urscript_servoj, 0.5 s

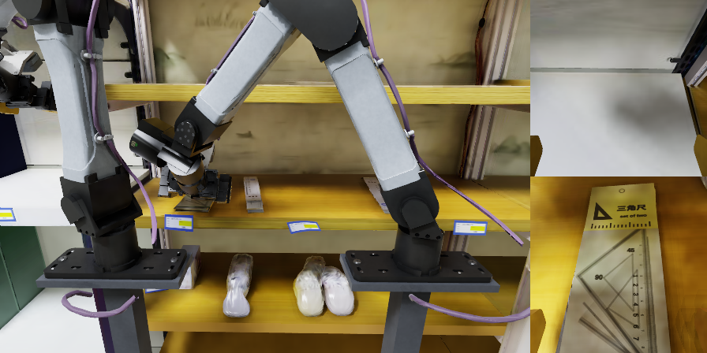R joints 74 118 70 -16 47 64, 233 155 34, 78 9 -61, 3 -99 -10, 93. L joints 65 89 74 -42 49 48, 270 510 218, 84 0 -55, 1 -100 1, 93. Camera -414 -8 282, 95 2 -31, 2 -100 0
servoj([1.2955, 2.0644, 1.2208, -0.2811, 0.8172, 1.1211]) # right
rq_move(0) # right
servoj([1.1322, 1.5563, 1.2938, -0.7293, 0.8534, 0.8422]) # left
rq_move(0) # left

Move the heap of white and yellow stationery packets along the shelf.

servoj([1.2515, 2.1277, 1.1971, -0.1399, 0.7628, 1.0472]) # right
